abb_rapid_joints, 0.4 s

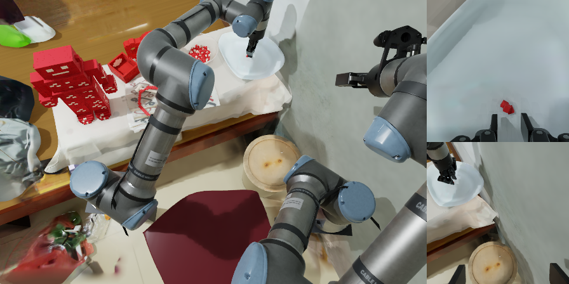R joints 59 -146 113 -83 -75 -28, 261 -322 435, 50 0 -87, 0 -100 -1, 88. L joints -117 -145 -52 -74 90 -101, 669 -92 35, -1 0 -100, 96 -29 -1, 29. Camera -172 25 1039, 37 1 -93, 8 -100 2
T_ROB_R: MoveAbsJ [59.0,-145.9,113.0,-83.2,-75.0,-27.8], vmax, fine, tool0;
T_ROB_R: g_MoveTo 87.6;
T_ROB_L: MoveAbsJ [-117.1,-144.9,-52.0,-73.6,89.9,-100.9], vmax, fine, tool0;
T_ROB_L: g_MoveTo 28.5;

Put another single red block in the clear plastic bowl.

T_ROB_L: MoveAbsJ [-116.8,-143.5,-54.1,-72.8,90.0,-79.1], vmax, fine, tool0;
T_ROB_L: g_MoveTo 28.2;
